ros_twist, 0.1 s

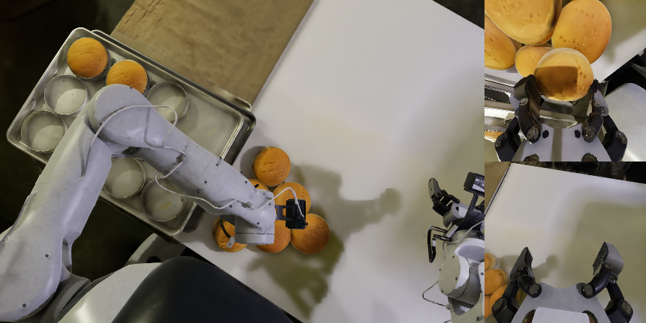R 553 -349 179, 78 21 -59, 24 -97 -2, 119. L 257 4 47, 0 0 -100, -86 -51 0, 86. Camera 227 11 1155, 13 8 -99, 52 -85 0

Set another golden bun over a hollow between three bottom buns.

right_twist: {linear: {x: 0.000, y: 0.000, z: 0.000}, angular: {x: 0.00, y: 0.00, z: 0.00}}
right_gripper: {position: 0.120}
left_twist: {linear: {x: 0.003, y: -0.004, z: 0.000}, angular: {x: 0.00, y: 0.00, z: 0.00}}
left_gripper: {position: 0.100}
